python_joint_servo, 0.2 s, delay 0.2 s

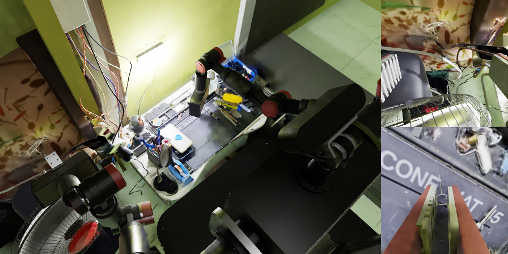R joints 155 -107 -73 -30 -23 93 -26, 519 -174 18, 1 0 -100, 53 -85 0, 8. L joints -131 -102 110 -141 23 137 -1, 458 380 346, 74 3 -67, 2 -100 -3, 70. Camera -14 318 1073, 40 -34 -85, -64 -77 0
right.servo_j([2.699, -1.869, -1.266, -0.527, -0.404, 1.623, -0.450])
right.gripper.move(0.008)
left.servo_j([-2.292, -1.787, 1.917, -2.457, 0.406, 2.394, -0.011])
left.gripper.move(0.070)

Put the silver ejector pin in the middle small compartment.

right.servo_j([2.668, -1.928, -1.350, -0.640, -0.369, 1.587, -0.761])
right.gripper.move(0.004)
